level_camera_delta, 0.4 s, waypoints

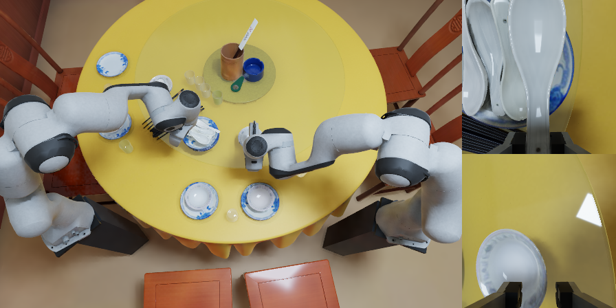R 78 1151 514, 1 92 40, -2 40 -92, 28. L -213 1116 583, -22 97 10, -42 -1 -91, 17. Camera 1264, -1 92 39, 100 1 0

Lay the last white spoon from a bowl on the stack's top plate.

R498502500499500500499 L501501502500501500486
